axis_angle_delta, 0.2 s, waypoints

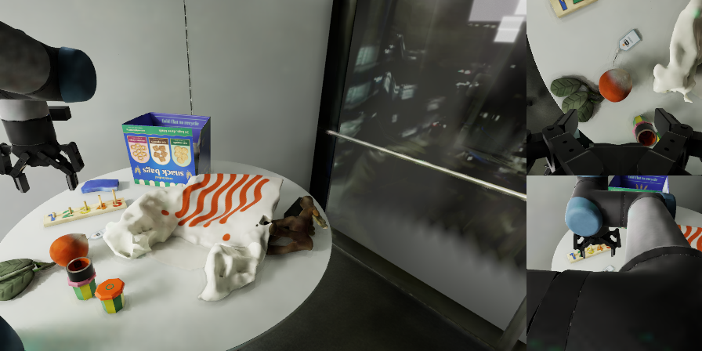R 296 278 205, 0 1 -100, 54 -84 0, 85. Camera -43 -342 518, 84 33 -44, 38 -92 4

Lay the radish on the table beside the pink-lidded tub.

position: -0.1 0.0 -0.2; rotation: -0.54 0.84 0.08 0.3; gripper: 8.5
